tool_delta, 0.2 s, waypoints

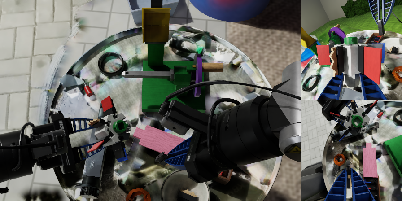R 42 633 159, -57 82 2, 33 21 92, 8. L -97 676 224, 91 26 32, 26 26 -93, 30. Camera 797, 0 91 41, 100 0 0

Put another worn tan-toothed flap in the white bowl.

R468487504503487513492 L500500500500500500470
